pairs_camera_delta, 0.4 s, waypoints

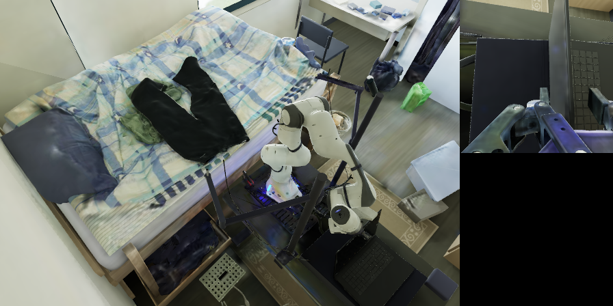R 602 365 1392, 54 38 75, 59 46 -66, 48. Camera 1568, -1 -59 -81

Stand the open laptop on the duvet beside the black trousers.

position x=+6 y=+19 z=+19 grip=-10
